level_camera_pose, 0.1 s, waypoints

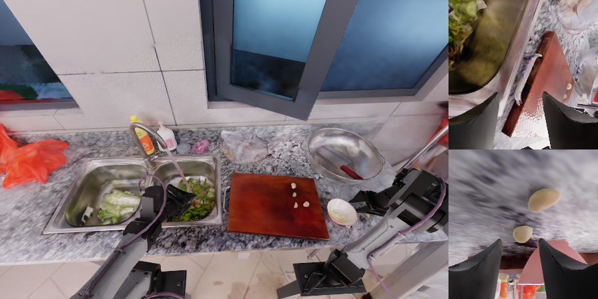R 566 778 354, -27 96 5, -17 0 -98, 42. L -143 694 348, 32 55 77, 48 -80 37, 49. Camera 802, -1 75 67, 100 1 0
R642694339473596505483500402042 L464673337532555577548420537049

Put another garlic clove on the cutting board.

R641696338471596504483499402042 L464673337532555577548420536050
